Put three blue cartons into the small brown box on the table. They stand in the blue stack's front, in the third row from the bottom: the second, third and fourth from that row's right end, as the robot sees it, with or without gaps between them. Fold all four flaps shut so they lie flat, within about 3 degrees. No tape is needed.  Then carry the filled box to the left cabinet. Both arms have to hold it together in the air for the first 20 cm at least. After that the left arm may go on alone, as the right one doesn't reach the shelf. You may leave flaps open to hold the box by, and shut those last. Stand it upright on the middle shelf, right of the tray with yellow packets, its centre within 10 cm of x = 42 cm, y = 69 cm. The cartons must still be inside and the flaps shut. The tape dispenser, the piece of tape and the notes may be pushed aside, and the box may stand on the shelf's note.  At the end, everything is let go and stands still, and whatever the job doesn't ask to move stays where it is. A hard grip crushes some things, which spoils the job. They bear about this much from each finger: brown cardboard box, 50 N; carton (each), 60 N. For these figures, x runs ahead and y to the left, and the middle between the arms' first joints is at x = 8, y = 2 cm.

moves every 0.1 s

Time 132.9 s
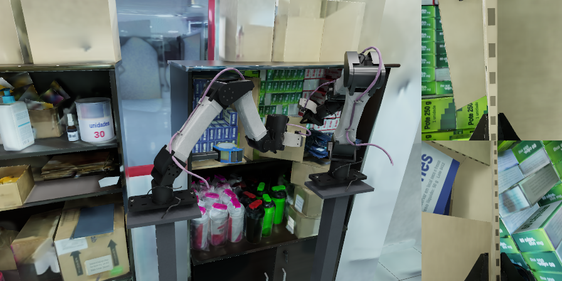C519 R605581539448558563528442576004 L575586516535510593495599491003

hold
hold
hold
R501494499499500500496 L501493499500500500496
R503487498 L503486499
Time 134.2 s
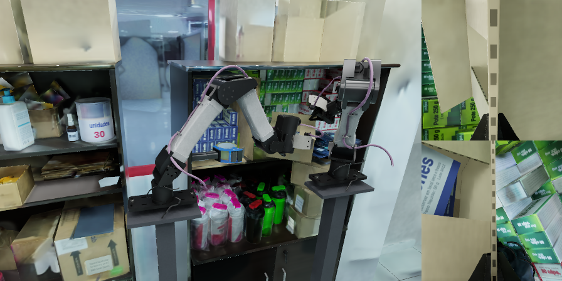C519 R609573524451555567527436572003 L580583502535512593495599489002

R486490459496502503500 L482463462504504499500
R483490459494504504500 L478464464503506499500
R483490458492506504500 L477463465504508498500
R483491458490507504500 L476464466504509497500
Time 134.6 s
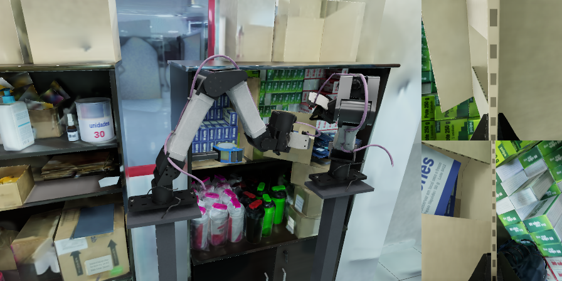C519 R605570512453556568534440572002 L573579491540513591492599489002

R483491460489508505500 L476466467504509496500
R483489459487508505500 L476465466504508496500
R483486458487507505500 L476464466504508495500
R484486460487507506500 L477466467504508495500
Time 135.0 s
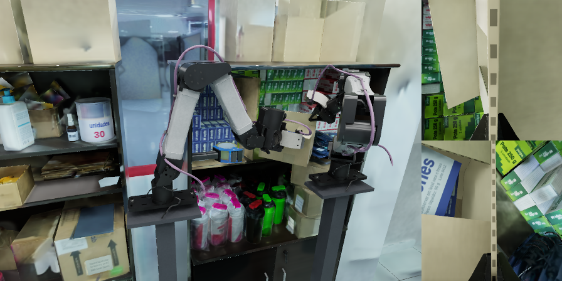C519 R599568500455561565543451576002 L566574481548513587491599490002

R483489459484507508500 L477467466504507495500
R482489459482506510500 L476469464504506496500
R487491469486505508500 L482474474504504496500
R489493472484505509500 L483475477503503497500
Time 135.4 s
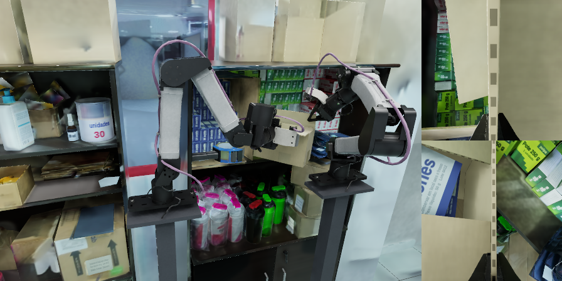C519 R594566490454567558549465580002 L559568472553510584493599492002

R489494475483504511500 L483477478503503497500
R485493472479504514500 L479478475503503498500
R483494472478504515500 L479479475503503498500
R486494480484503511500 L483482482503502498500
